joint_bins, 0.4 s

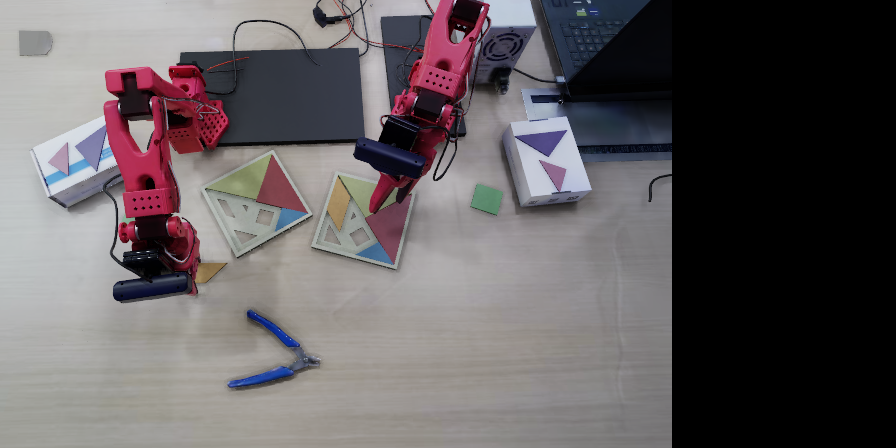R joints -6 21 5 64 -5, 229 -173 13, 1 -1 -100, -100 3 -1, 43. L joints 25 -51 67 50 -32, 143 122 47, 37 -15 -92, -45 83 -32, 47. Camera 388 24 622, -34 2 -94, 4 100 1

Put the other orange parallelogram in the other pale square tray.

128 127 129 127 128 93 128 127 128 128 129 106
